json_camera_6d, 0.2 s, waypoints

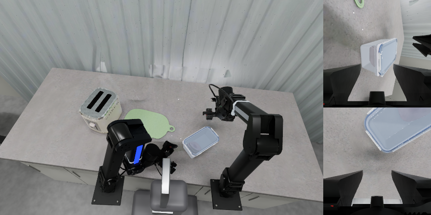R 290 60 972, 0 35 94, -100 -6 2, 60. L 56 211 918, 74 -12 67, 41 -70 -59, 59. Camera 984, 2 -57 -82
{"right": {"position": [0.290, 0.060, 0.972], "rotation": [-0.067, 0.936, -0.346, -0.998, -0.064, 0.021], "gripper": 0.060}, "left": {"position": [0.056, 0.211, 0.918], "rotation": [-0.537, -0.706, 0.462, 0.413, -0.697, -0.586], "gripper": 0.059}}

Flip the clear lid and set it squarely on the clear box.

{"right": {"position": [0.291, 0.055, 0.971], "rotation": [-0.061, 0.941, -0.334, -0.998, -0.059, 0.017], "gripper": 0.060}, "left": {"position": [0.055, 0.213, 0.918], "rotation": [-0.534, -0.708, 0.463, 0.419, -0.697, -0.583], "gripper": 0.060}}
